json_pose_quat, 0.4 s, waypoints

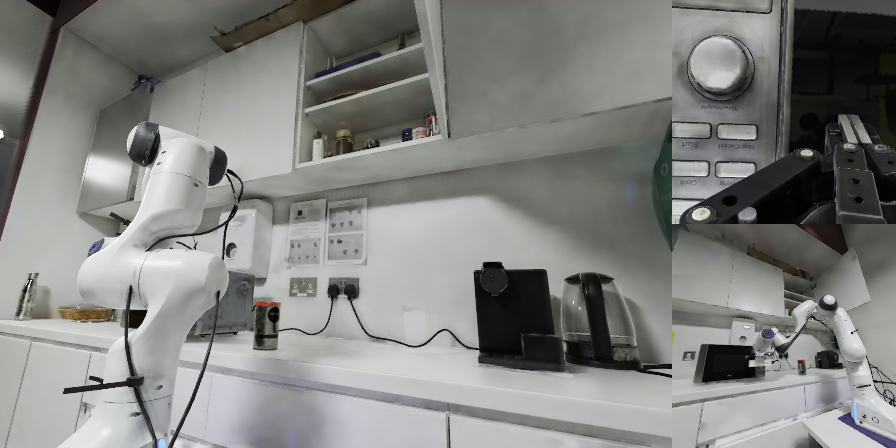R 418 528 531, 90 12 -41, -14 99 0, 0. Camera -373 -580 529, 85 47 25, 48 -88 3
{"arm": {"position": [0.418, 0.528, 0.531], "rotation": [0.541, -0.057, 0.838, 0.037], "gripper": 0.000}}

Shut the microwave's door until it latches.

{"arm": {"position": [0.442, 0.532, 0.529], "rotation": [0.544, -0.065, 0.835, 0.043]}}
